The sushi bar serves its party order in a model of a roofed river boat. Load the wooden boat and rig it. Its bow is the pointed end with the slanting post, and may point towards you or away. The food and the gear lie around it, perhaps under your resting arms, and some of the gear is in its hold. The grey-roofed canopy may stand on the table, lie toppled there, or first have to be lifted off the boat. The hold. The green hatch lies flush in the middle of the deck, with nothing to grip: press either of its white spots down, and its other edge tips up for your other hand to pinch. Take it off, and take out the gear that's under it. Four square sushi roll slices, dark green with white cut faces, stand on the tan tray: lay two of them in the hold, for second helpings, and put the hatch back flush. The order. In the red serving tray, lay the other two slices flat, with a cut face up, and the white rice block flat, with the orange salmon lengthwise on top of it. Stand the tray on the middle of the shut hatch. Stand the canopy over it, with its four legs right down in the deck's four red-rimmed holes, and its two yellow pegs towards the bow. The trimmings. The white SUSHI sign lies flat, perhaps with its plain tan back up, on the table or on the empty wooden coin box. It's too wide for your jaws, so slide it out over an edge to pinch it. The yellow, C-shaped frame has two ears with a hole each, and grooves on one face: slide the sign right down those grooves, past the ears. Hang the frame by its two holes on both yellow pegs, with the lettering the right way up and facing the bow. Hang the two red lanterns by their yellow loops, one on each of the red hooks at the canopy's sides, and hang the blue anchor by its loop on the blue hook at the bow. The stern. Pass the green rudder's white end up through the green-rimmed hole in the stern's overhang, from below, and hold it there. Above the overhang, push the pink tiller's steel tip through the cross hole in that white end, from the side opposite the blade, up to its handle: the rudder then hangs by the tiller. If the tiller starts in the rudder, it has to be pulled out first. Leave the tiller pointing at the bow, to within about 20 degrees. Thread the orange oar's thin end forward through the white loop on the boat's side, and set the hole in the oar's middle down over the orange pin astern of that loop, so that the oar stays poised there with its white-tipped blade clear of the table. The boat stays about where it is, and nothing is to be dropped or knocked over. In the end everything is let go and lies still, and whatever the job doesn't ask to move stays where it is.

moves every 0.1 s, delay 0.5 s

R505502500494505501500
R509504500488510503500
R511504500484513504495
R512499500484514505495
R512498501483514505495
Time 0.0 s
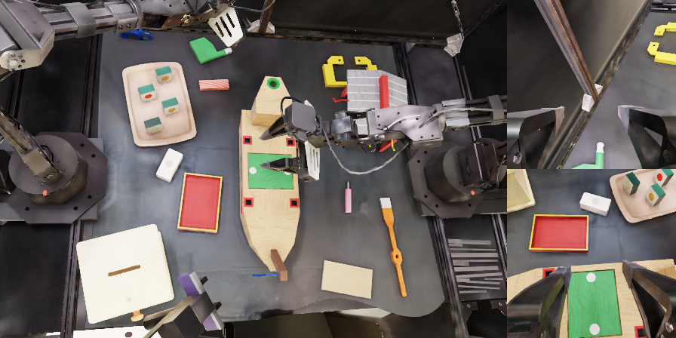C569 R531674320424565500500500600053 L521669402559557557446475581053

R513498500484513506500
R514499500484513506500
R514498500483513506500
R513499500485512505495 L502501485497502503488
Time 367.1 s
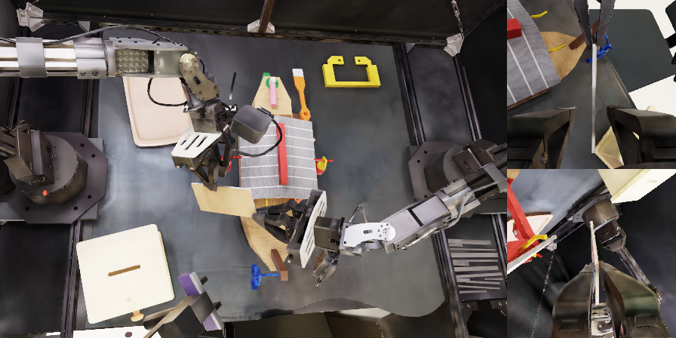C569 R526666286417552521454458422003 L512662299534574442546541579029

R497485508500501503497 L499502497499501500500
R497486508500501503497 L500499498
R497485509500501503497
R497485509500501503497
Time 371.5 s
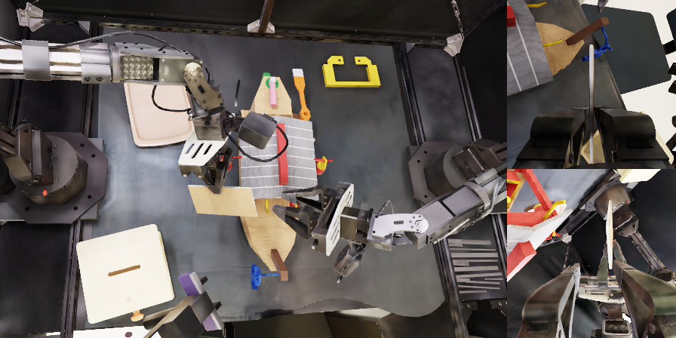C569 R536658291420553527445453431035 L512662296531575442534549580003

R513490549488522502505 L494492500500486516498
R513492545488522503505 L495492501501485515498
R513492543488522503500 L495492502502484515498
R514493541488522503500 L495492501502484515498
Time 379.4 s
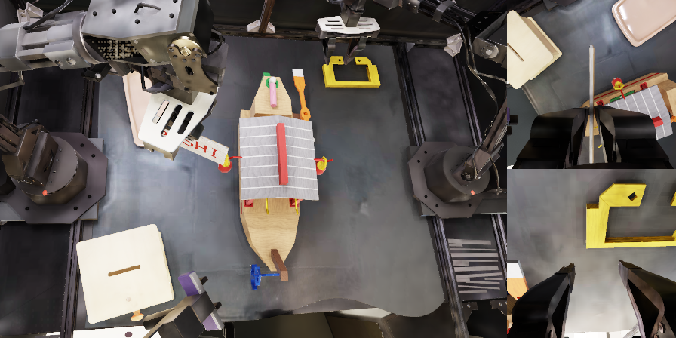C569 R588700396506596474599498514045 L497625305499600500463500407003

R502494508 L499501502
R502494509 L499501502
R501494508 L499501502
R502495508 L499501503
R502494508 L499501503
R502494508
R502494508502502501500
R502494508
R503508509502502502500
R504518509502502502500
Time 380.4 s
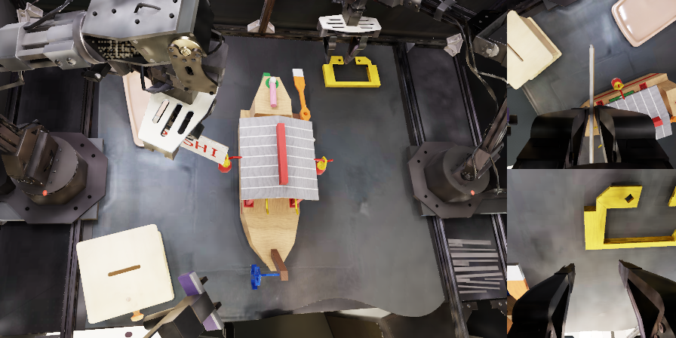C569 R589700397505596473599498512045 L497625305499600500463500407003

R506523508
R508522507
R507517507
R505514507
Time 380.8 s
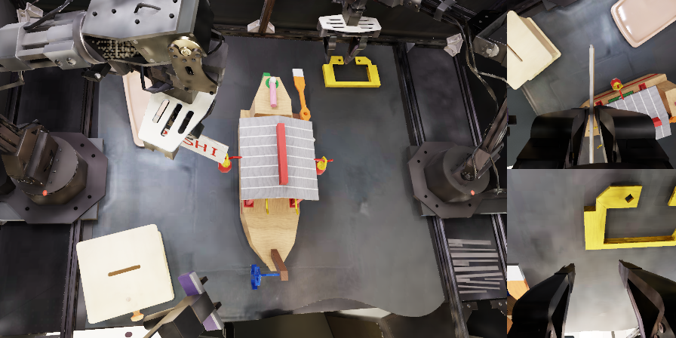C569 R589701397505596474599498511045 L497625306499600501463500407003

R506511507
R506506507
R505504505
R505504504
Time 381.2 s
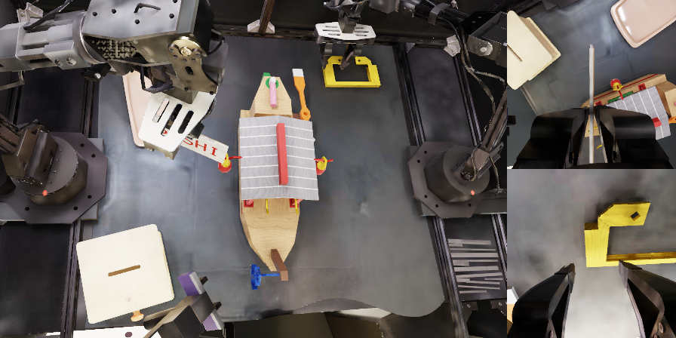C569 R589708398504597474599499511045 L497625306499600501463500407003

R504505504
R504507504
R503505505
R503502504
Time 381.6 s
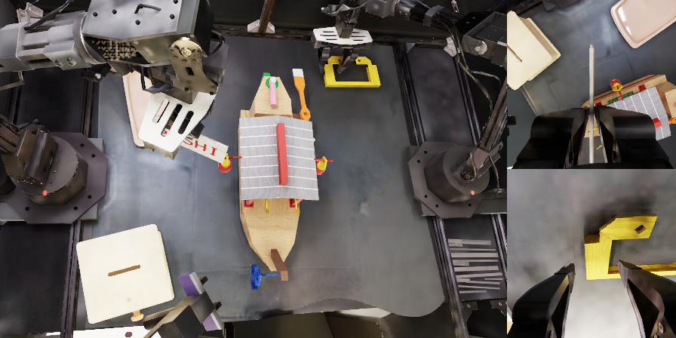C569 R589712398504597474599499511045 L497626306499600501463500407003

R504499504
R504497504
R504497505
R504497505
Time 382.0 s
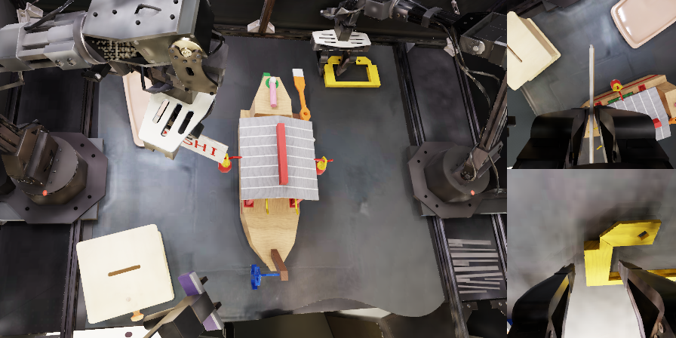C569 R589715398503597474599499510045 L497626306498600501463500407003

R503497504
R504497504
R504497505
R503497505
R504497505
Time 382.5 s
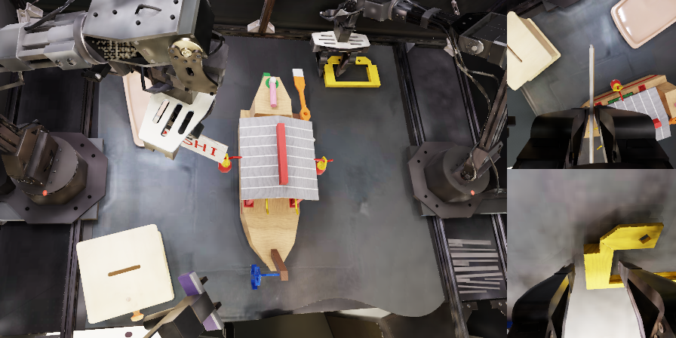C569 R589716397503597474599499510045 L497626306498600501463500407003

R504497504
R503497505
R503497504
R502497503
R503497504
R503497504
R503497504
R503497504
R503497504501501500460
R503497504501501500460
R503498504501501500468
R502498504501501501475
R502497503501501500475
R502497504501501500475
R502497503
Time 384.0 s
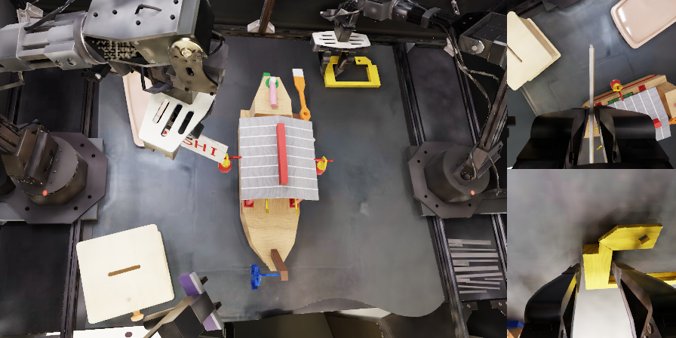C569 R589716398503597474599499510029 L497626306498600501463500407003

R502498503
R501497504
R502497504
R502497503
R502497503
R502497503
R501497503
R502497503
R502497503
R501497504
R501497504
R502497503
R502479498
R503461493
R503456492509501501490
R503460493517501502490
R502476494522500502490
R501486496524499502490
R502492498524499502490
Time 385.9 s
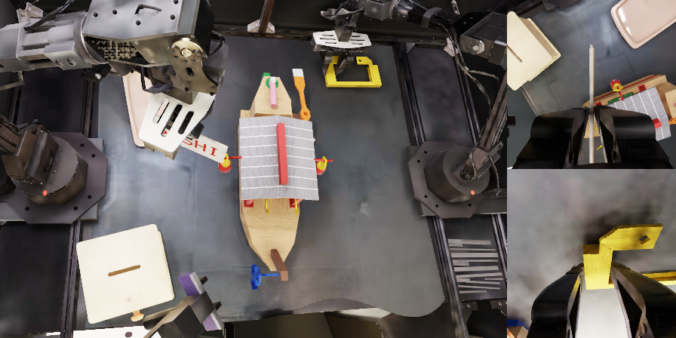C569 R590715397504596474600499510025 L497626306498600501463500407003

R503494499524499502490
R503494499524499501490
R503496499524499501490
R502496499524499501490
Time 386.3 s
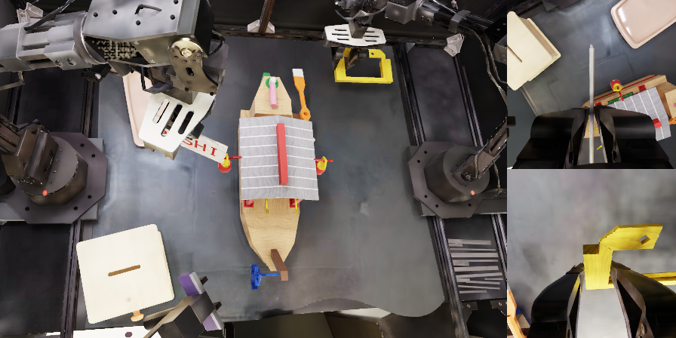C569 R592704395502600491600499508025 L497626306498600501463500407003

R502496500524498501490
R502496499523497501490
R502496499522497500490
R502496500520497500490
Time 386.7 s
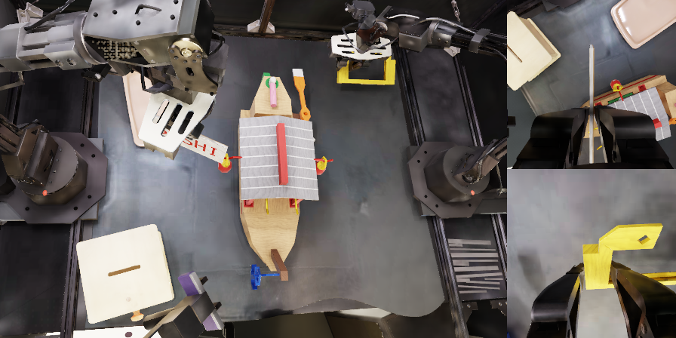C569 R594703395500599515600498507025 L497626306498600501463500407003

R501496500519497500490
R502497499519497499490
R502497499519497499490
R502497498520497499490
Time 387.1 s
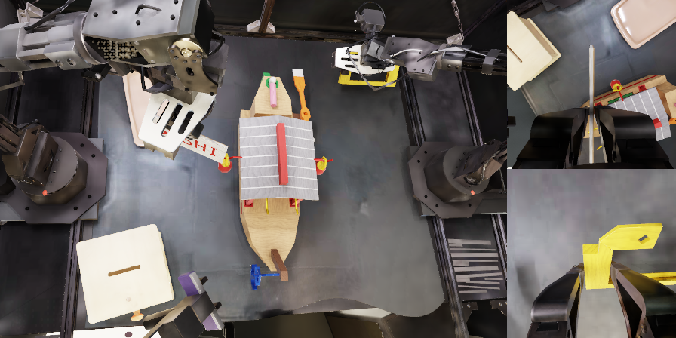C569 R596702395499589545600499504025 L497626306498600501463500407003

R502497498520497499490
R503499498522497498490
R503500498523498497490
R504501497523498497490
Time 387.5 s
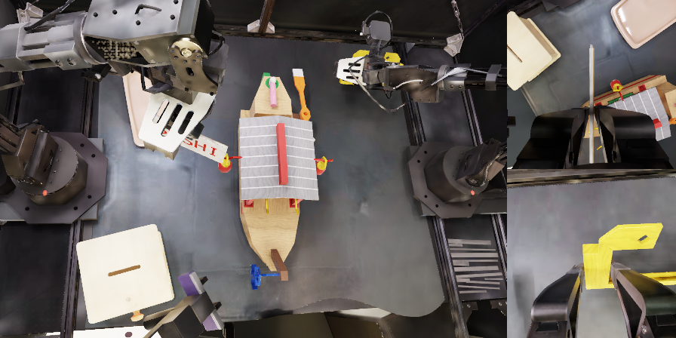C569 R597701395497577564600501504025 L497626306498600501463500407003

R504500497523498497490
R504500496523498497490
R504500496524499498490
R502500497516498498490
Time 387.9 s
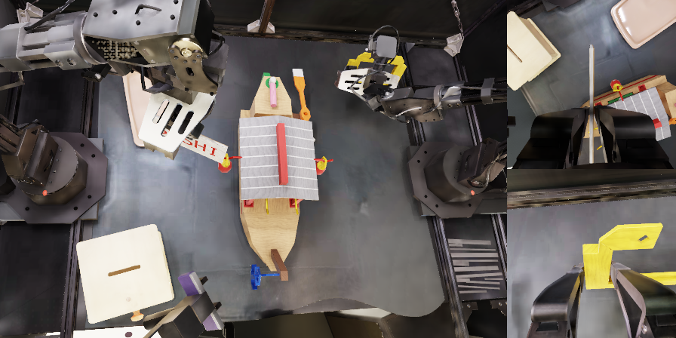C569 R599699394496559580600503504025 L497626306498600501463500407003

R501500498508498498490
R501500499503499498490
R501501499
R501502498
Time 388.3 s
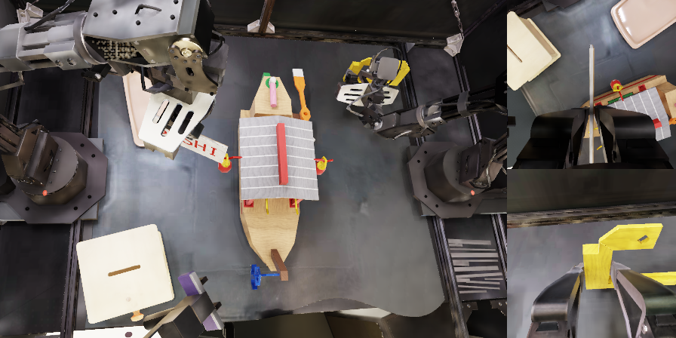C569 R600698394496536593600502504025 L497626306498600501463500407003

R500501499
R501502499
R501502499
R501502499
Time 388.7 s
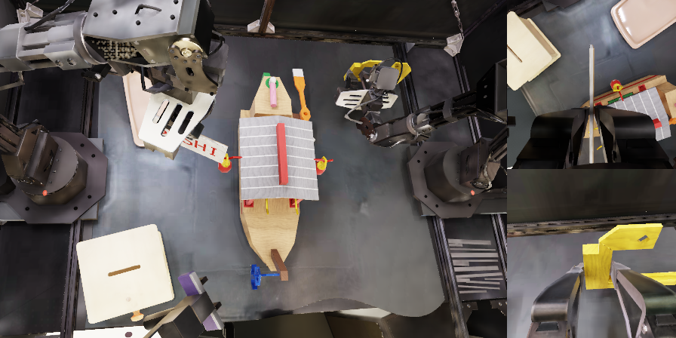C569 R600698393495527596600501505025 L497626306498600501463500407003

R501502499
R501502499
R501502499
hold
R501502499
R498507499
R495510500
R495513500
R495512501
R496510500
R496508500
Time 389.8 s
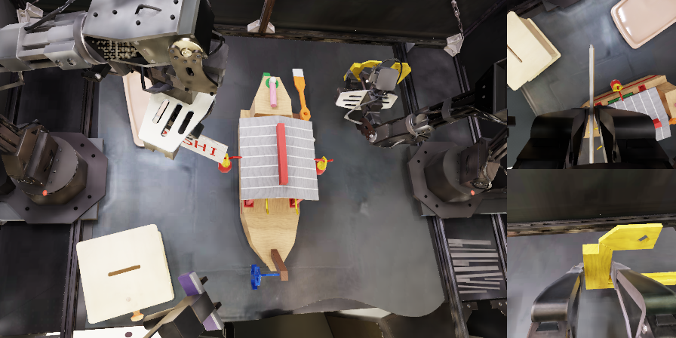C569 R601698393495526596600501505025 L497626306498600501463500407003

R496506500
R496507500
R496504500
R497502500
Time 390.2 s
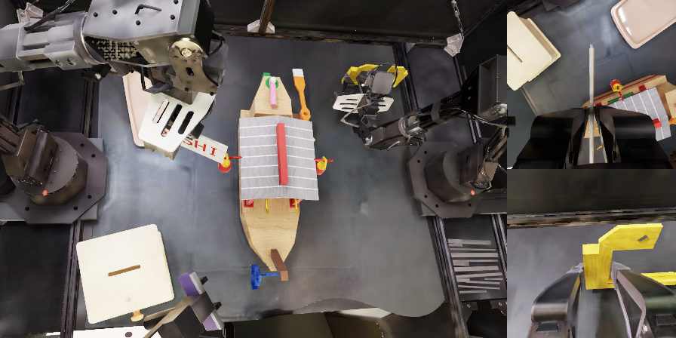C569 R601703393495527596600500505025 L497626306498600501463500407003

R499500500
R502500500501500499490
hold
hold
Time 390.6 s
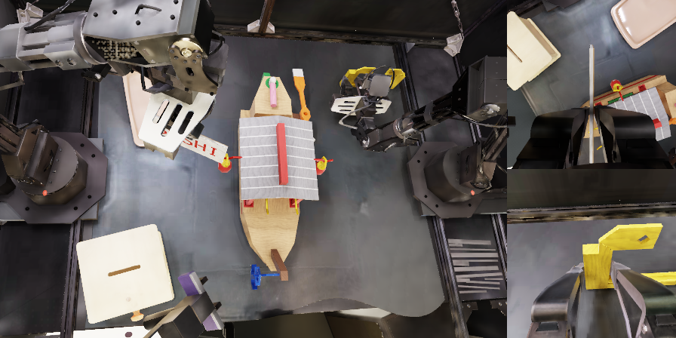C569 R600705393495526596600500505025 L497626306498600501463500407003

hold
hold
hold
hold
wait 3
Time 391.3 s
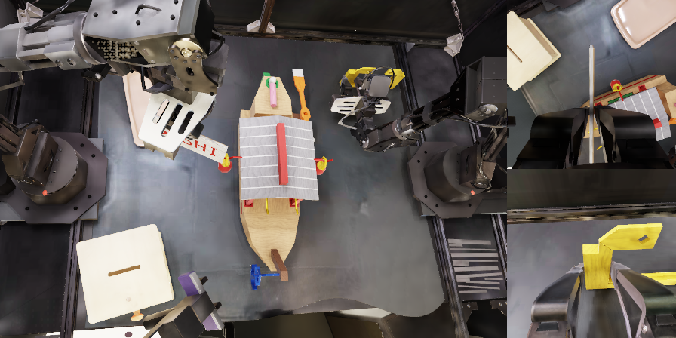C569 R600705393495526597600500505025 L497626306498600501463500407003

R500500500500500500520
R500500500500500500520
R499499500500500500517
hold
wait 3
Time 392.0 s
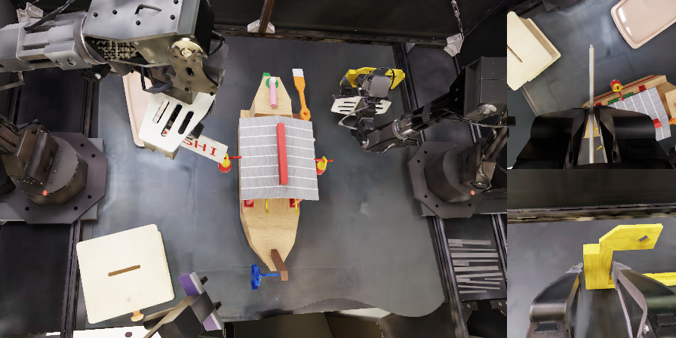C569 R601705393495525597600499505027 L497626306498600501463500407003

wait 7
R500497487
R500494475
R499487467
R500482467
R501468475
R500456482
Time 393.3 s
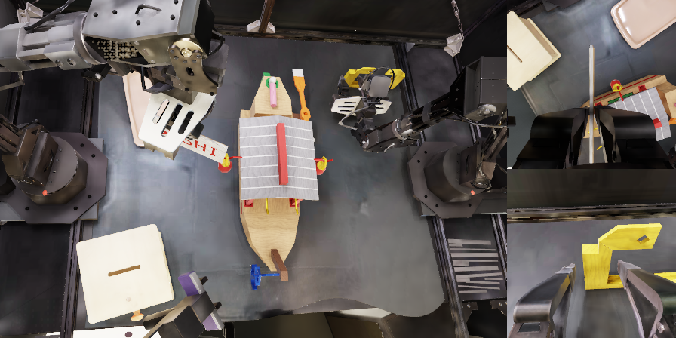C569 R601705393496525597600499505044 L497626306498600501463500407003

R502448496501507504500
R502445505501513506500
R501454511501519507500
R502465514500522508500
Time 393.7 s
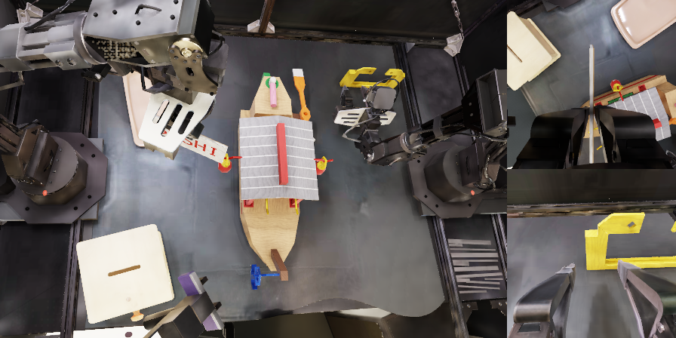C569 R601701383495526597600498506044 L497626306498600501463500407003

R500478514500523508500
R500484514500524508500
R499491513500524506500
R500496512499524506500
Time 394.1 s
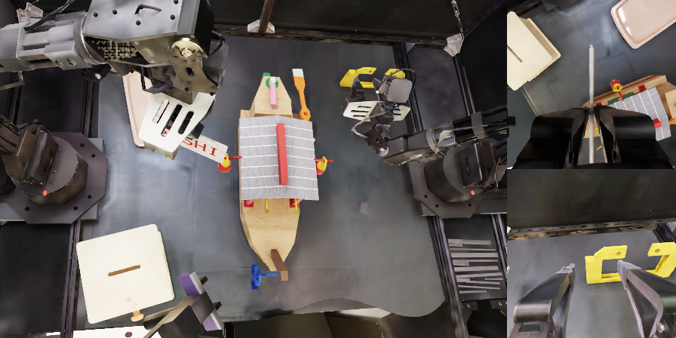C569 R601684380502525597600500498044 L497626306498600501463500407003

R499499510498523505500
R499500509498523505500
R498501508498523505500
R498503508498523505500
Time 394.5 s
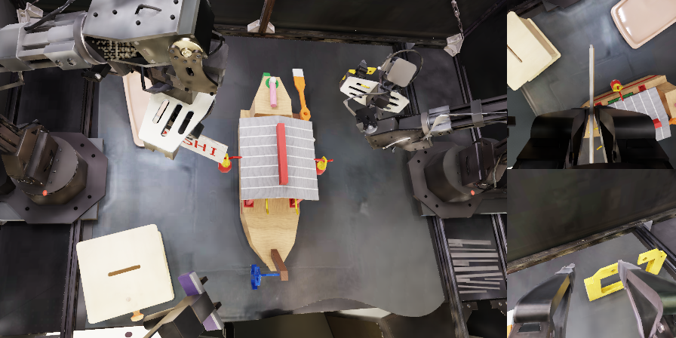C569 R602676384526526593595508471044 L497626306498600501463500407003

R497504507497523505500
R496504506496523505500
R495505506495523505500
R495506506495523505500
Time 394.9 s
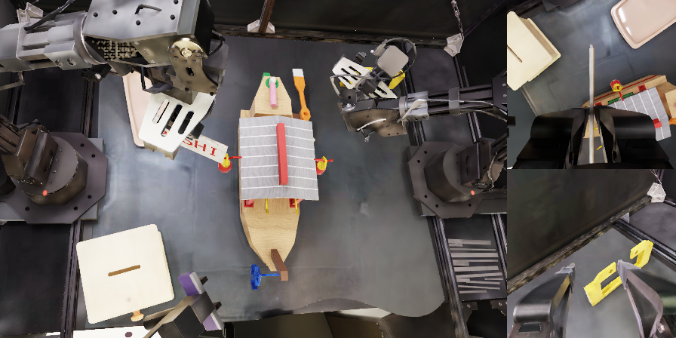C569 R602676386548531582583512446044 L497626306498600501463500407003

R494506505494523505496
R493507504494522505500
R491507505494522506500
R491508505493522506500
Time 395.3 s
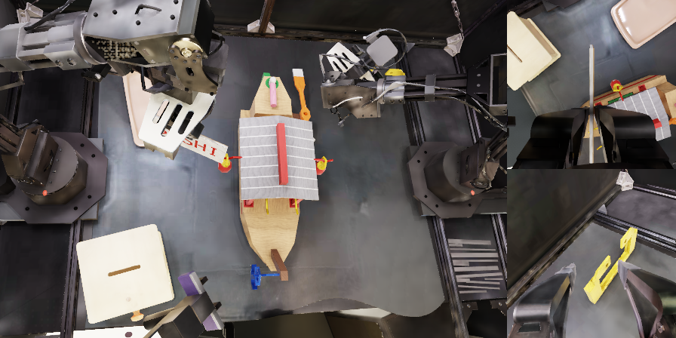C569 R602678387567537565565513425044 L497626306498600501463500407003

R489513508493522506500
R488519509493522506500
R489522510496517504500
R492521511499512503500
